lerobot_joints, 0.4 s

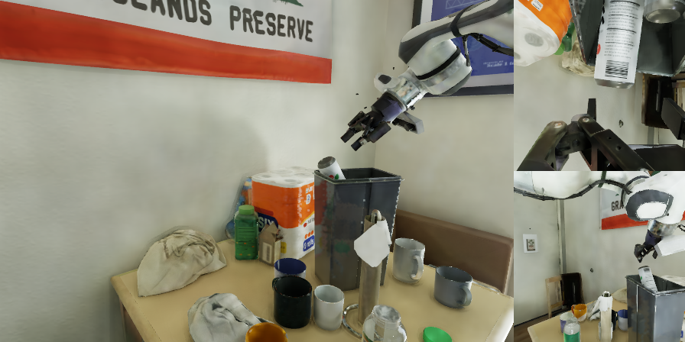R joints -18 28 -7 -73 49 110 -105, 758 -158 448, 47 52 -71, -85 48 -21, 67. Camera 260 569 538, 77 -60 -20, -61 -79 0
{"j1.pos": -18.0, "j2.pos": 28.1, "j3.pos": -7.4, "j4.pos": -73.1, "j5.pos": 48.7, "j6.pos": 109.7, "j7.pos": -104.6, "grip.pos": 77}

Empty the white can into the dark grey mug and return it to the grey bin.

{"done": true}
